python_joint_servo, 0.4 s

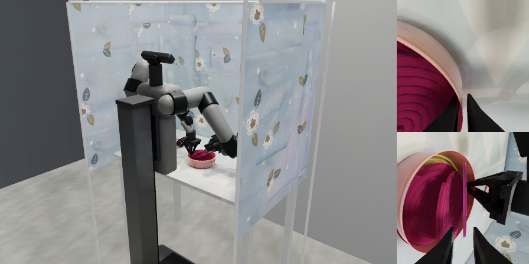R joints -1 51 -21 -118 -61 -60 -22, 326 -36 113, 1 83 -56, 3 56 83, 20. L joints -53 45 -82 -102 -53 -28 -56, 329 95 44, 0 -1 -100, 1 100 -1, 9. Camera -1073 -1116 852, 72 60 -34, 64 -77 0
right.servo_j([-0.012, 0.887, -0.366, -2.056, -1.065, -1.050, -0.389])
right.gripper.move(0.020)
left.servo_j([-0.925, 0.781, -1.435, -1.779, -0.931, -0.493, -0.972])
left.gripper.move(0.009)

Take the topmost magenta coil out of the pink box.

right.servo_j([-0.002, 0.778, -0.413, -2.015, -1.141, -1.030, -0.417])
right.gripper.move(0.021)
left.gripper.move(0.010)
